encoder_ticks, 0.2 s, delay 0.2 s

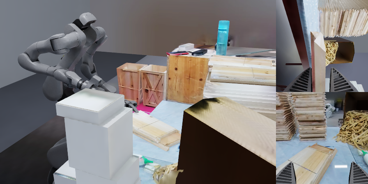R joints -127 3 7 -163 6 -17 6, 340 -250 193, 93 2 -36, 1 -100 -2, 119. L joints 87 6 5 -97 -73 28 -35, 369 -19 27, 77 -64 0, 0 0 100, 40. Camera 980 -1668 833, -32 88 -34, 94 34 0
600,2078,2132,199,2112,1857,2114,119,3037,2116,2108,949,1214,2363,1647,40

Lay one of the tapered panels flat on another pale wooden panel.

600,2078,2132,199,2112,1857,2114,119,3050,2123,2101,944,1210,2367,1637,60
